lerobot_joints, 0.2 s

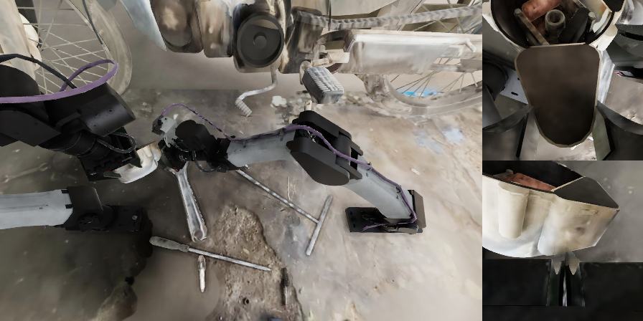R joints 72 151 109 25 -10 16, 178 270 37, 13 95 -29, 92 -22 -32, 0. L joints -54 59 55 -82 -18 -83, 100 294 156, 29 13 -95, 49 -87 3, 51. Camera -82 12 568, 45 0 -90, 1 -100 1
{"right_j1.pos": 72.1, "right_j2.pos": 151.1, "right_j3.pos": 108.8, "right_j4.pos": 25.0, "right_j5.pos": -10.1, "right_j6.pos": 15.9, "right_grip.pos": 0, "left_j1.pos": -54.3, "left_j2.pos": 59.2, "left_j3.pos": 54.9, "left_j4.pos": -82.2, "left_j5.pos": -18.3, "left_j6.pos": -83.3, "left_grip.pos": 59}

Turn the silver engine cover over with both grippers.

{"right_j1.pos": 72.6, "right_j2.pos": 147.5, "right_j3.pos": 106.0, "right_j4.pos": 28.5, "right_j5.pos": -14.5, "right_j6.pos": 14.5, "right_grip.pos": 0, "left_j1.pos": -61.6, "left_j2.pos": 59.4, "left_j3.pos": 50.4, "left_j4.pos": -79.8, "left_j5.pos": -12.0, "left_j6.pos": -96.3, "left_grip.pos": 11}
